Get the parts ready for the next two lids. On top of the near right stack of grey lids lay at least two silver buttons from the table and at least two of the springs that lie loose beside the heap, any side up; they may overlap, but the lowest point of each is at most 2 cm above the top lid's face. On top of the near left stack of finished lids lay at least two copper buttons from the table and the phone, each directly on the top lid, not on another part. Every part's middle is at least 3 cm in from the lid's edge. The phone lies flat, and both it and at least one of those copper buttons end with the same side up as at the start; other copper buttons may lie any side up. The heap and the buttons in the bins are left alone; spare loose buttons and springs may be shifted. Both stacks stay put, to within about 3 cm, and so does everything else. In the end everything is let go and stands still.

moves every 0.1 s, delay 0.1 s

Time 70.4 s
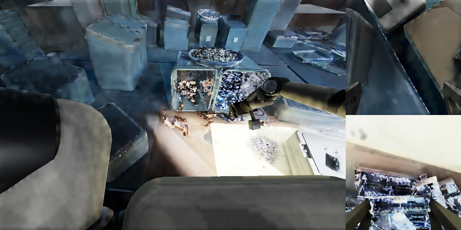C548 R580628368491594534404500474059e609544283 L396560278531593480444500417089e427490238

R500500500500500500492
R500500500500500500495
R500500500500500500506
hold
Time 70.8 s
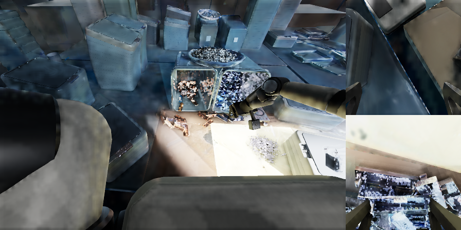C548 R580628368491594534404500474059e609543283 L396560278531593480444500417089e427490238

hold
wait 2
R501483499
R502467498
R514459486500503500500
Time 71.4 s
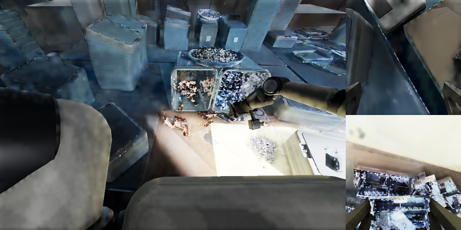C548 R579625367489594533404498473059e611540281 L396560278531593480444500417089e427490238

R531461476501508498500
R539473469500511497500
R535481471500510498500
R528483475500509499500
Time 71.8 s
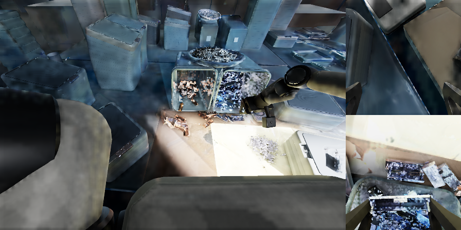C548 R588614359493594535401499483059e615530273 L396560278531593480444500417089e427490238

R527482476500509499500
R528482475500510499500
R528482475500510499500
R528483474500510499500
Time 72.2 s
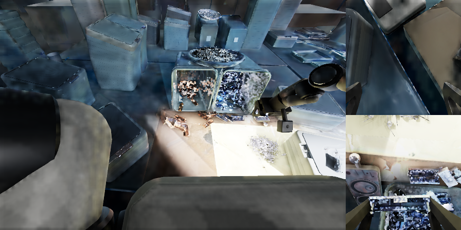C548 R600608348498594535400499497059e618520261 L396560278531593480444500417089e427490238

R528483474500510499500
R527483474500510498500
R528485474500511498500
R527488473501511499500
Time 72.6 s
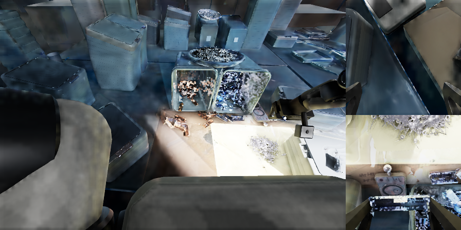C548 R609603340503594534400499509059e618513253 L396560278531593480444500417089e427490238

R528490473500511500500
R527492472500510500500
R526492473501510500500
R525495471500510500500
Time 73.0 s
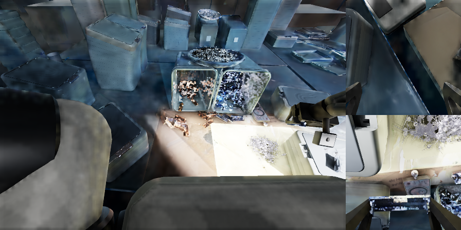C548 R620601330509594534403500524059e616507244 L396560278531593480444500417089e427490238

R525496473500510500500
R525496474500510500500
R526497472500511501500
R527497472501511500500
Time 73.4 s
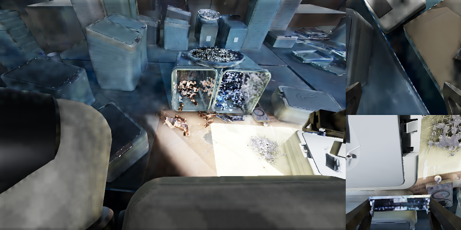C548 R631601319513594532407500538059e614503237 L396560278531593480444500417089e427490238

R530498471501511500500
R529498472500510500500
R529498472500510500500
R528499471500510500500
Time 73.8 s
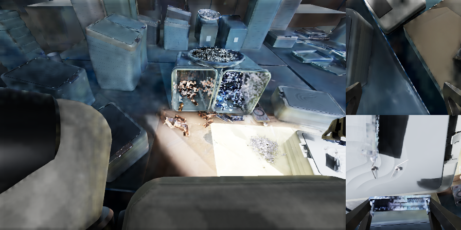C548 R642600309517593531413500550059e611500233 L396560278531593480444500417089e427490238

R527500470499510500500e494490497
R526504472500509500500e496493501
R522509475499507500500
R517512478499505500500
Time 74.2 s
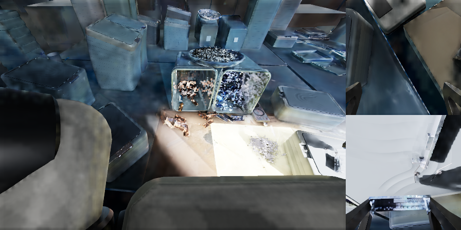C548 R652602300520593529419499559059e610499232 L396560278531593480444500417089e427490238

R515508483500504500500
R509505488
R507506491
R504508494
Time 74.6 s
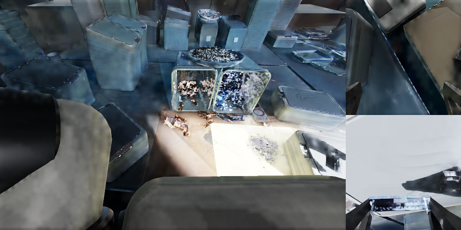C548 R656605296521593529422499562059e611499233 L396560278531593480444500417089e427490238

R504508494
R501508496
R501506496
R501506496
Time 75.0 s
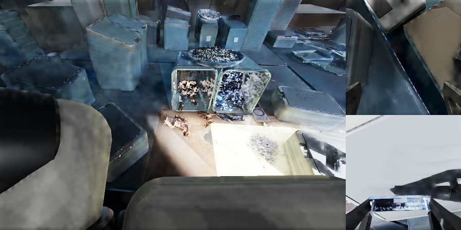C548 R658607294522593529422499562059e611500234 L396560278531593480444500417089e427490238

R502505497
R501505497
R501505496
R500503497499501500518
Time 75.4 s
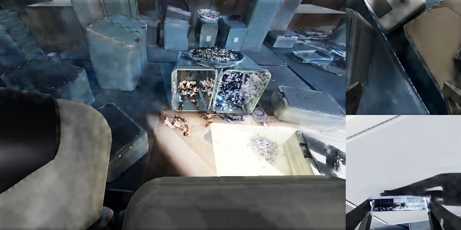C548 R659609293522593529422499562059e612501235 L396560278531593480444500417089e427490238

R500502497499501500518
R499500499499500501513
hold
R499501498
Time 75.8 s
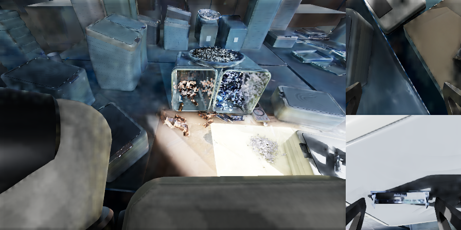C548 R659609293522593528422499563076e612501235 L396560278531593480444500417089e427490238

R499501498
hold
hold
hold
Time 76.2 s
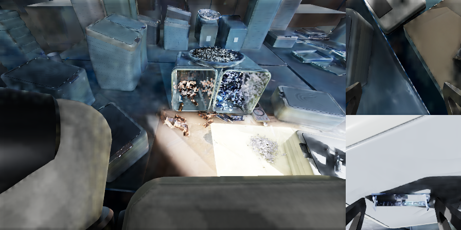C548 R659610293521594528422499563076e612501235 L396560278531593480444500417089e427490238

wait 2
R500484501
R499469502
R491470514502498499500
R483480524502496498500
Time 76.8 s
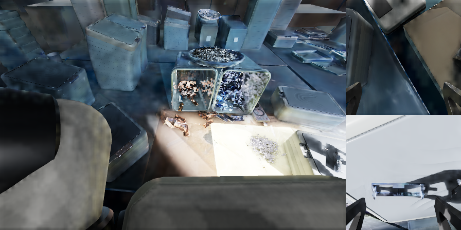C548 R659602294522594527421500562076e611499233 L396560278531593480444500417089e427490238

R477492523500495500500
R474497527501493501500
R475500529501492500500
R473502529500492501500
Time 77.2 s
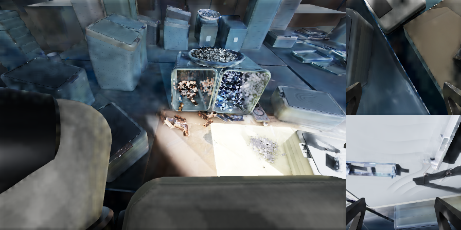C548 R651601302520594529418500557076e610499233 L396560278531593480444500417089e427490238

R473502530500491501505
R474502530501491500505
R473502529501491500500
R473502529500491500500
